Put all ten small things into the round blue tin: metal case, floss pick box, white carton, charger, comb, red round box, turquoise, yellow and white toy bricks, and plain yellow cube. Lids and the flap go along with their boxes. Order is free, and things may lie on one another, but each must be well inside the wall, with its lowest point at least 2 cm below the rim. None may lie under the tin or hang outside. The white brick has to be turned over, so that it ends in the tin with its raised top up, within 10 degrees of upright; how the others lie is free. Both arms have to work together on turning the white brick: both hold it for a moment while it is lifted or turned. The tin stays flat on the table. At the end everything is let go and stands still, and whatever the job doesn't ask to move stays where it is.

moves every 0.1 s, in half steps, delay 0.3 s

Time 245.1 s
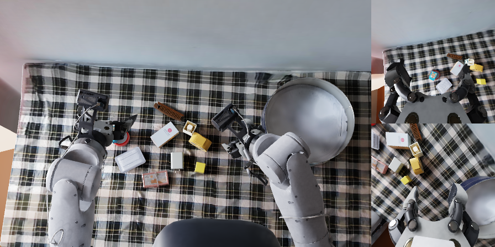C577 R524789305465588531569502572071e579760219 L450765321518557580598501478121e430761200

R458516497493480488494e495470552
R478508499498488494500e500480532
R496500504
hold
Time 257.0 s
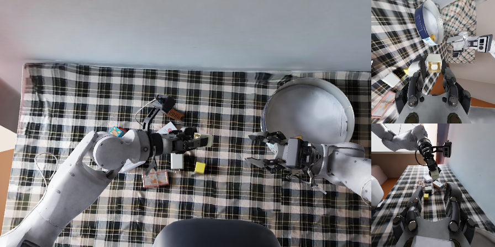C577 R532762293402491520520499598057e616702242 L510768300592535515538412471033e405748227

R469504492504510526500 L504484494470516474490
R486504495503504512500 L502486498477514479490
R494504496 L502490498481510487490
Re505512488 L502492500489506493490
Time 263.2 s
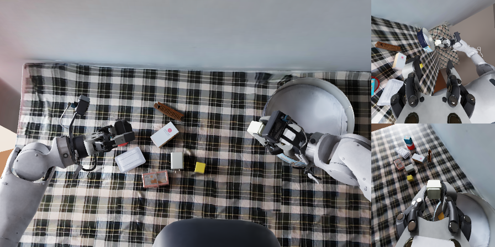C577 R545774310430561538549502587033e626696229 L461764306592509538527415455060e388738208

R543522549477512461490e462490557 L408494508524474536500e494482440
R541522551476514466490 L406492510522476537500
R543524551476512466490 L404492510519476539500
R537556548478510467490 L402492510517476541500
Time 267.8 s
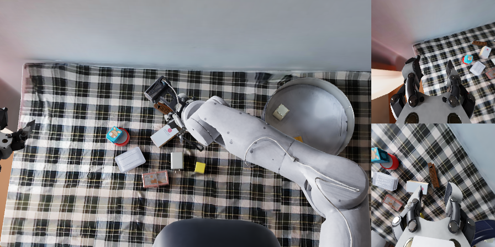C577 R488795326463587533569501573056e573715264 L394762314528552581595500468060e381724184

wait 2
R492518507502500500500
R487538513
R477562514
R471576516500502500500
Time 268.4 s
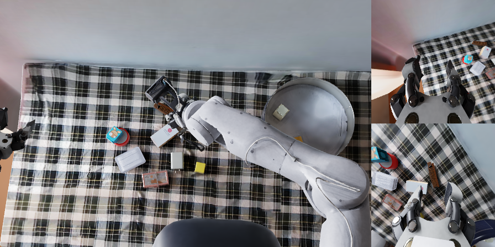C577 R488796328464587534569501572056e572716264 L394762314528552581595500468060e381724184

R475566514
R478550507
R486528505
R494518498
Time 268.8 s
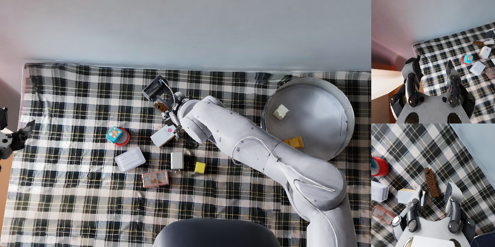C577 R484808331464587534570501572056e563721262 L394762314528552581595500468060e381724184

R496508498500500500460
R498504498500500500460
R496500498500500500460
R498500498500500500474
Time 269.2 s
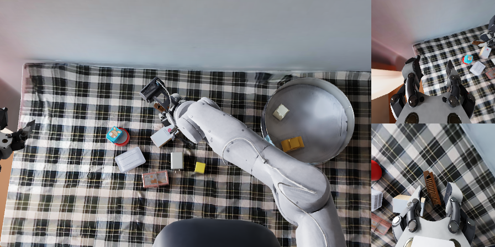C577 R483812332464587535570501572045e558724261 L394762314528552581595500468060e381724184

R498502498500500500479
R498502498500500500479
R498500500500500500479
hold
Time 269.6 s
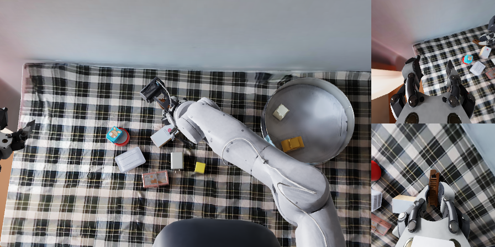C577 R483812332464587535570501571022e559724261 L394762314528552581595500468060e381724184

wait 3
R500478500
R500456498
R514420503
R528398506502498500490
R569400511502496500490
R603412511502496502490
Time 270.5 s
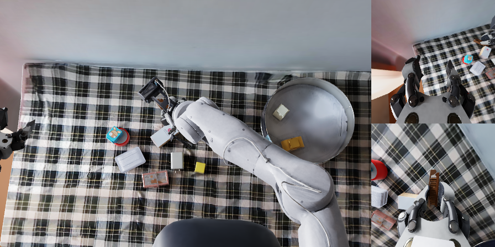C577 R483805330464587534570501572022e564720263 L394762314528552581595500468060e381724184

R633440513502496500490e623480476
R641462511502496500490e614492464
R643484507500496502490
R647492506500496500490
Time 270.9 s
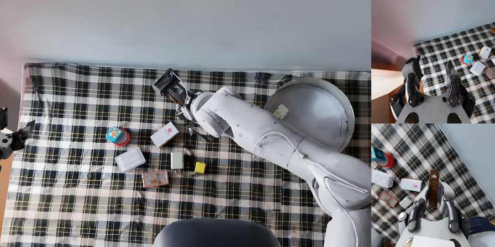C577 R500788331463587533566499575021e582712262 L394762314528552581595500468060e381724184

R649494510500498500490
R649498508500496500490e575502449
R649498508502496498490e565506448
R647498506500498500490
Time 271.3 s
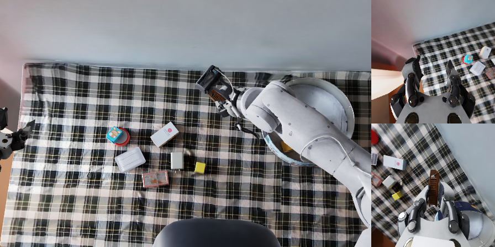C577 R527786331460587530562501579021e600710254 L394762314528552581595500468060e381724184

R647500506500498500490
R649504508502498500490
R637532507502498500490
R625564506500498498490
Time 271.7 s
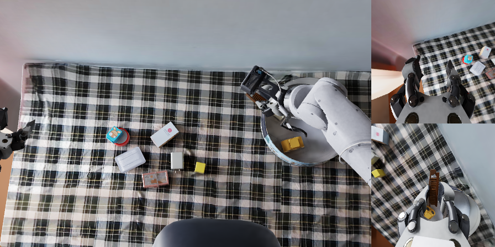C577 R555787332459587528557501582021e611710246 L394762314528552581595500468060e381724184

R580590499e482544503
R540598499e469552512
R502578498
R498558498
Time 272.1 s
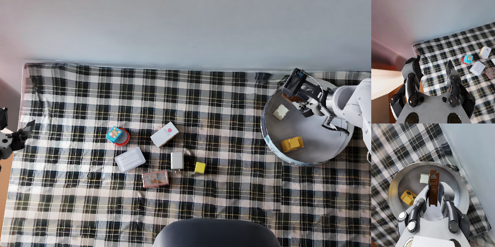C577 R580797333459587528555499583021e613713243 L394762314528552581595500468060e381724184

R498534498
R500520496
R500508500500500500514
R500502500500500500514
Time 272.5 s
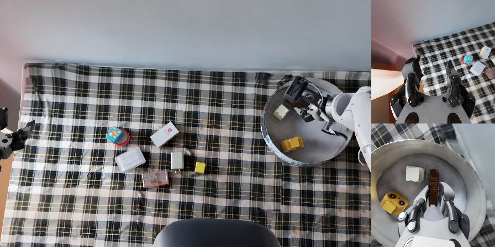C577 R580810333458587528555500583021e608719245 L394762314528552581595500468060e381724184

R500500500500500500512
hold
hold
hold
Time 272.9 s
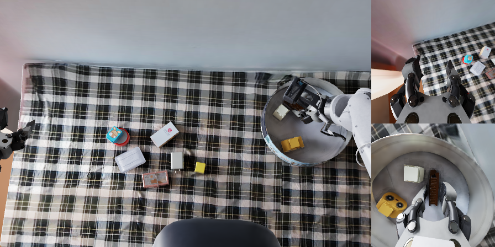C577 R580811333458587528555500583033e608720245 L394762314528552581595500468060e381724184

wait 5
R498478500
R498456500
R482426501500502500500
R466412496500504500500
R425420487500506498514
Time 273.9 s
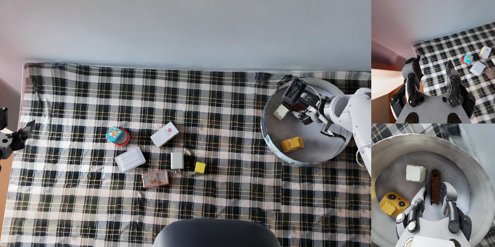C577 R579807332459587526555501583034e610718244 L394762314528552581595500468060e381724184

R398436477500510496514
R372458466498508498519
R370474467498508498512
R368486467498508496517e471526520
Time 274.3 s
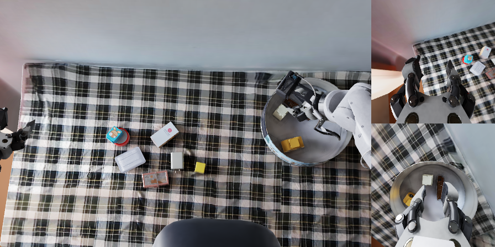C577 R567793329463589528561500579046e614713242 L394762314528552581595500468060e381724184

R361492465496506496512e458534529
R359498461496508500518
R359498463496508498512
R363500463496508496518
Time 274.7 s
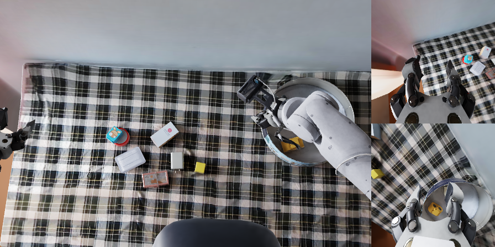C577 R542790323469591529568500573066e609715245 L394762314528552581595500468060e381724184

R359502463496508498512
R361508461494508498518e404536536
R363512463496508496512e394538531
R371516464496508498515
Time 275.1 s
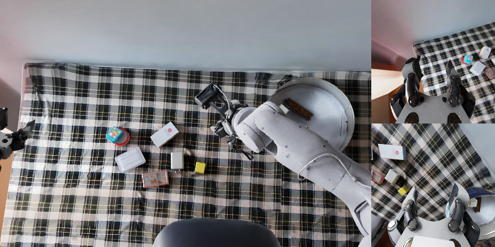C577 R516790317474592529575500567087e595721253 L394762314528552581595500468060e381724184

R383520466494506498510
R416522475496504498510
R437520482498504498505
R469512492
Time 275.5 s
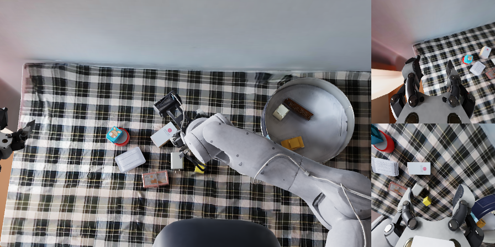C577 R492794310479594528579500561105e578726258 L394762314528552581595500468060e381724184

R488504495
hold
hold
R496522506
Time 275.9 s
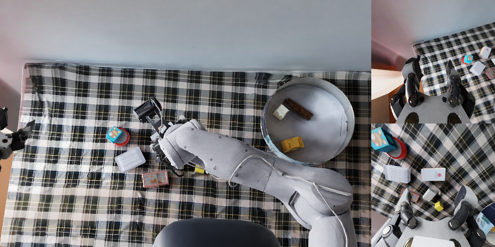C577 R484796308480594527580500560109e568728259 L394762314528552581595500468060e381724184

R493540513
R487562513
R481572517
R485564511
R488548507
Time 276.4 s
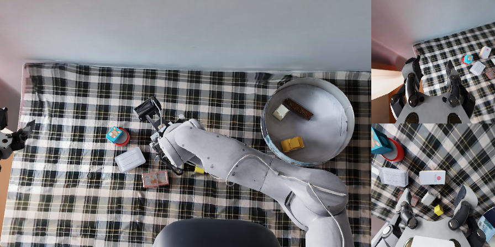C577 R483803311480594528580500560109e565730258 L394762314528552581595500468060e381724184

R492528503
R496516500
R496506500500500502460
R498502500500500502460
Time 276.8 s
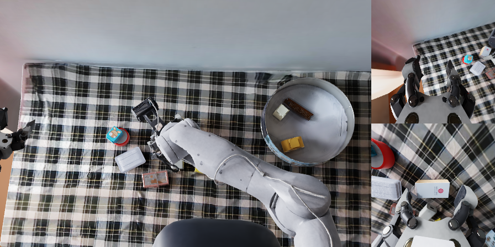C577 R481813313480594527581500559109e559733256 L394762314528552581595500468060e381724184

R500500498500500500460
R500498500500500500460
R500500500500500500460
R500500500500500500460
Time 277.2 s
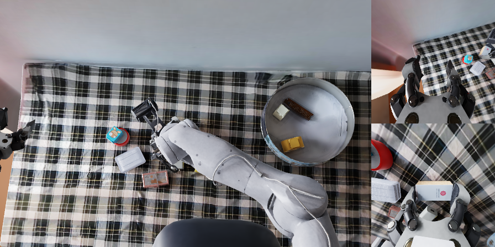C577 R480814313479594527580500559085e558734256 L394762314528552581595500468060e381724184

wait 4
R500476500
R500454500
R508420505
R520402505
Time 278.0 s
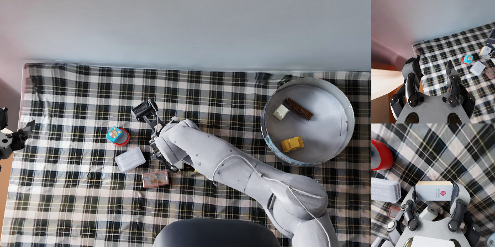C577 R481813312480594527580500559085e560732257 L394762314528552581595500468060e381724184

R559400510502508502490
R591410512502512502490
R621438516502514500490
R631458515502516500490
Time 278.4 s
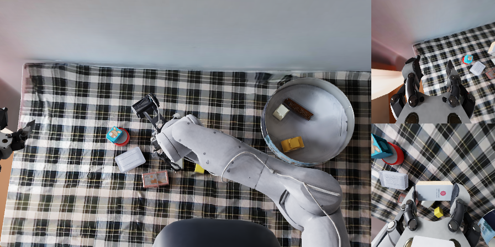C577 R485796312480594527581501558085e569727259 L394762314528552581595500468060e381724184

R639480511500518500490e604498463
R639490511500518500490e597502454
R641500509500518500490
R641500509500518500490
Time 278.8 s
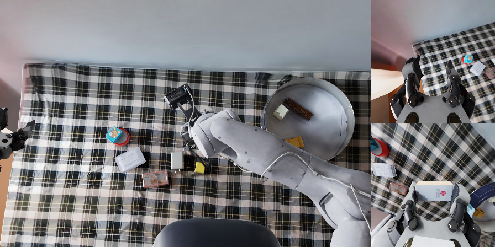C577 R510786314483594529587500549085e588723256 L394762314528552581595500468060e381724184

R641500509500518500490
R641500509500518500490
R641504507500520498490
R641508507500520498490
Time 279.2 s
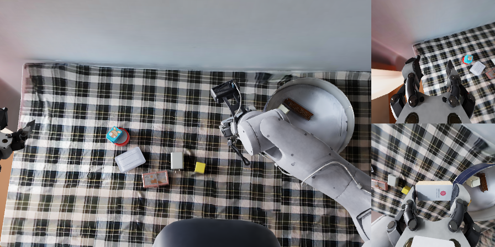C577 R538786316486594531592501539085e606722245 L394762314528552581595500468060e381724184

R623542506500516500490
R611574507500514500490
R570596495498510500490e502536472
R538598494498506498490e487544485
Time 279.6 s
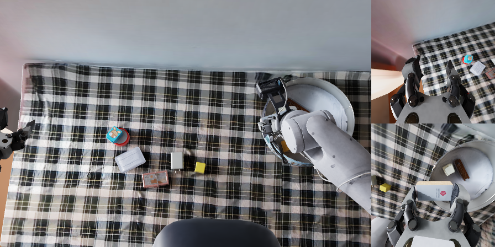C577 R564789318490594534596500528085e616721235 L394762314528552581595500468060e381724184

R506580494
R496558496
R496534500
R498522496
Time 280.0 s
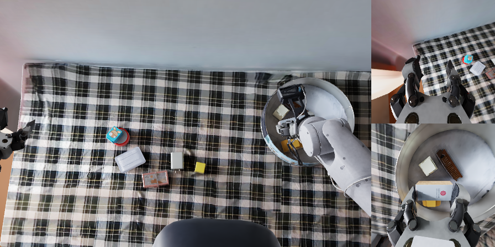C577 R574807318492594533597500524085e617726231 L394762314528552581595500468060e381724184

R498510500500500500514
R496504500500500502514
R496502500500500502512
hold
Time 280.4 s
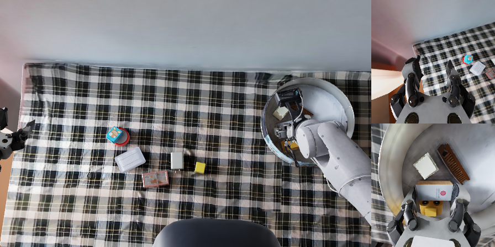C577 R574811318492594533597500523086e615728231 L394762314528552581595500468060e381724184

hold
hold
hold
hold
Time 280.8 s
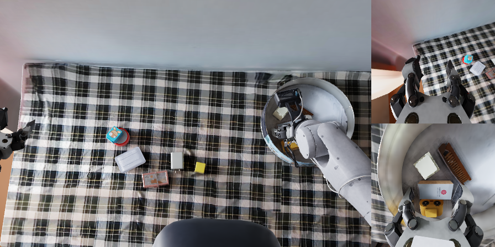C577 R573812318491594533597501523097e615728231 L394762314528552581595500468060e381724184

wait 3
R500478500
R500458500498500498500
R496424502
R490404501
R458400495504496500500
R427406487502494500500
R394438477502492500500
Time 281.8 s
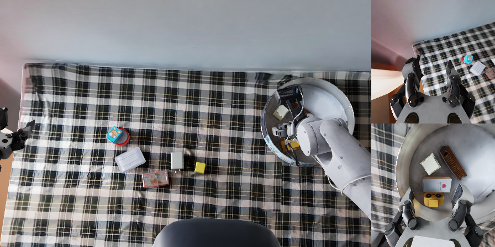C577 R572799317492595531597501523097e616725232 L394762314528552581595500468060e381724184

R376466476504490500500
R366492467500488500505
R366498467500488502505e443528546
R366498467500488502506e435526546
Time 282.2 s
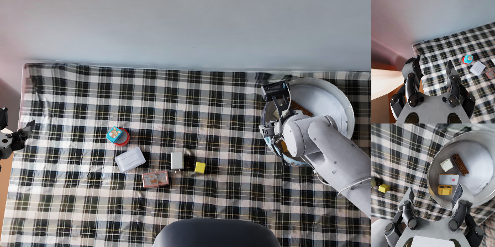C577 R554787313492594532597500526097e613723237 L394762314528552581595500468060e381724184

R363500463498490500500
R363500463500490500500
R366498467502488500500
R368500467500488500500
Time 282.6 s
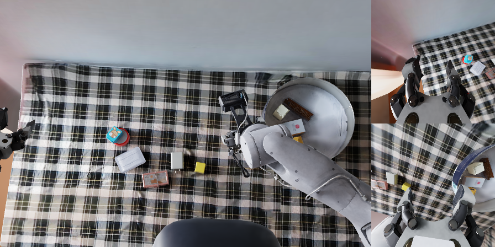C577 R528786306489594531595500532104e601727246 L394762314528552581595500468060e381724184

R368500467500490500500
R368504467500490500506
R367506465500490500506
R369514465500490500505
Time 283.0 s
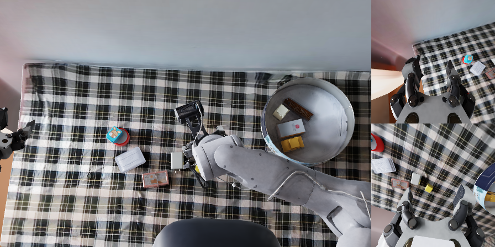C577 R501786300487594531593500537104e583729254 L394762314528552581595500468060e381724184

R371520464500490500500
R386528467500492500500
R398534471500494500500
R424534477
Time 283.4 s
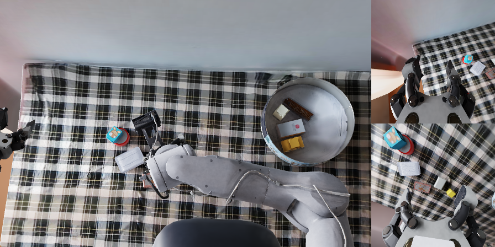C577 R476789294485594530590500543110e563731257 L394762314528552581595500468060e381724184

R445532480500496498500
R473518490
R492506495
hold
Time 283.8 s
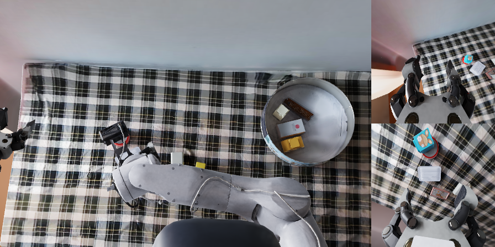C577 R460795290484594530589500546110e548733255 L394762314528552581595500468060e381724184

hold
R498520506
R497540512502502502500
R495562516
R489574517498506500500
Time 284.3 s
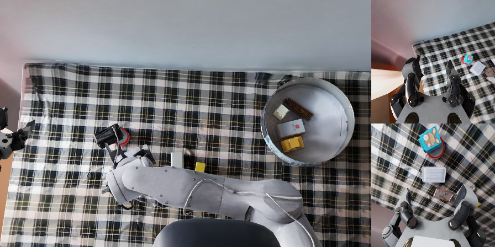C577 R458797290484594530588500547110e544735253 L394762314528552581595500468060e381724184

R491562513498506498500
R490546507e468520468
R494526502e480516475
R497518492496504502500
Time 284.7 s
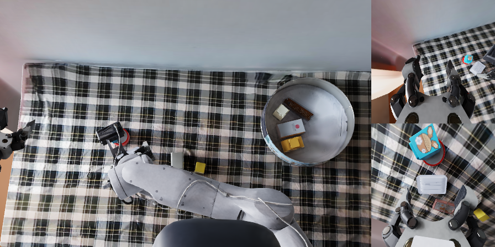C577 R457810294485594531590499544110e540739248 L394762314528552581595500468060e381724184

R498508498498502502460
R500502500498500500460
R500500500500500500460
R500500500500500500460
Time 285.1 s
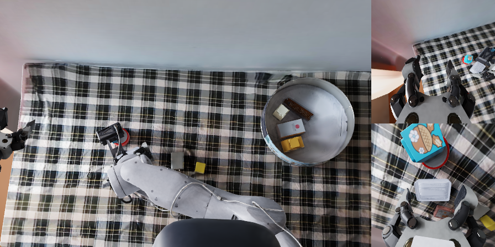C577 R456814294485594531590500544099e537741245 L394762314528552581595500468060e381724184

R500500500500500500460
R500500500500500500460
hold
hold
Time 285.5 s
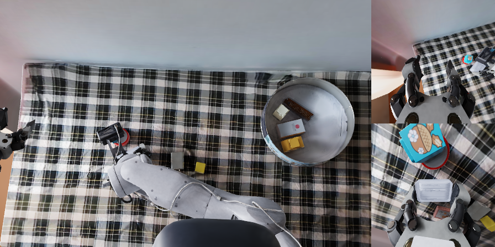C577 R456814294485594531590500544086e537741245 L394762314528552581595500468060e381724184

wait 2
R498476498
R498452498500502500490
R508420505500498500490
R525402510
R563402520504488500490
R596412522504480502490e617482540
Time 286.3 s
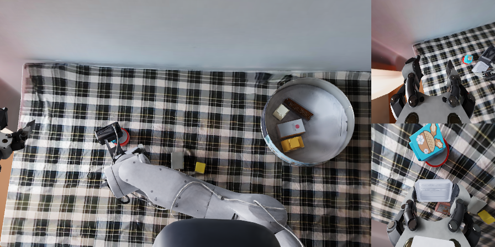C577 R456805292485595529590501544086e541738248 L394762314528552581595500468060e381724184

R628442528504478500490e638490525
R638464527502478500490
R646484524500478500490
R648492526502478500490
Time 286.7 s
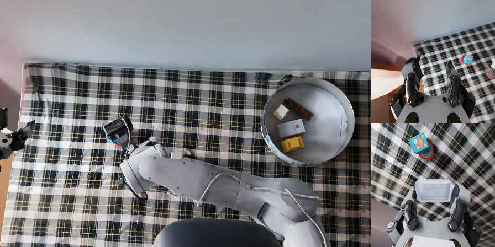C577 R472788295481594528583501556086e559734255 L394762314528552581595500468060e381724184

R648498524502478498490e637470473
R648500522500478498490e628462464
R650500526502478498490
R650500524502478500490
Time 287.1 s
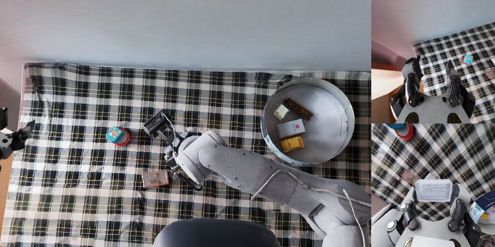C577 R499786298475594523571502571086e586731252 L394762314528552581595500468060e381724184

R650498522502478498490
R650498522502480498490
R648498522500480500490
R650500522500480498490
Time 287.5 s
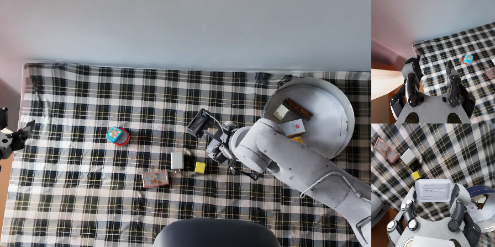C577 R527786301471594518554501584086e607725243 L394762314528552581595500468060e381724184

R650498524502480498490
R648498522502480498490
R648502522500480498490
R646504520500480498490
